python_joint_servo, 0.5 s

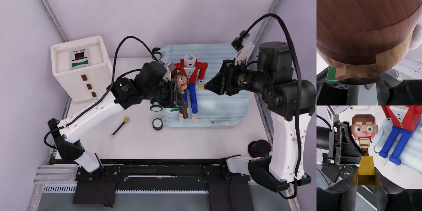R joints 13 72 123 -83 -28 11, 187 -173 468, 62 64 -45, 49 -77 -41, 23. L joints -57 92 102 -47 9 -51, 190 -86 344, 31 -75 -58, -32 -66 68, 20. Camera -198 -24 971, 52 4 -85, 1 -100 -4
right.servo_j([0.231, 1.263, 2.151, -1.442, -0.496, 0.199])
right.gripper.move(0.023)
left.servo_j([-0.987, 1.598, 1.777, -0.819, 0.161, -0.890])
left.gripper.move(0.020)

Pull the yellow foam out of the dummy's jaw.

right.servo_j([0.322, 1.256, 2.061, -1.386, -0.443, 0.225])
right.gripper.move(0.000)
left.servo_j([-0.797, 1.511, 1.803, -0.903, 0.212, -0.724])
left.gripper.move(0.000)
